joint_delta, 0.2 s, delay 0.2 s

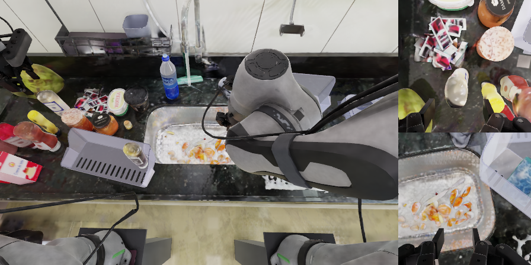R joints 16 -12 13 -157 -10 154 47, 391 -113 309, 21 -3 -98, -17 -99 -1, 44. L joints -10 15 41 -114 -11 126 119, 521 603 371, 2 1 -100, -99 -13 -2, 69. Camera 74 -3 863, 47 2 -88, 2 -100 -1

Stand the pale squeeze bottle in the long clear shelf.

R500500500500500500500501 L523547484527469496532499
